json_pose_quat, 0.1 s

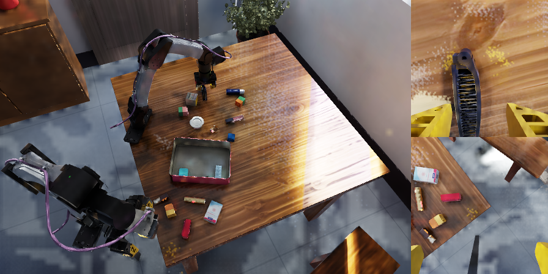R 273 -277 311, 46 0 -89, -1 -100 -1, 93. L 254 514 36, 1 8 -100, 93 37 4, 44. Camera 495 -430 1084, -14 53 -84, 97 24 -1
{"right": {"position": [0.273, -0.277, 0.311], "rotation": [0.004, -0.972, 0.007, -0.235], "gripper": 0.093}, "left": {"position": [0.254, 0.514, 0.036], "rotation": [0.020, -0.559, -0.828, -0.036], "gripper": 0.044}}

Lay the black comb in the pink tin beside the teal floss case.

{"left": {"position": [0.247, 0.504, 0.017], "rotation": [0.022, -0.560, -0.828, -0.008]}}
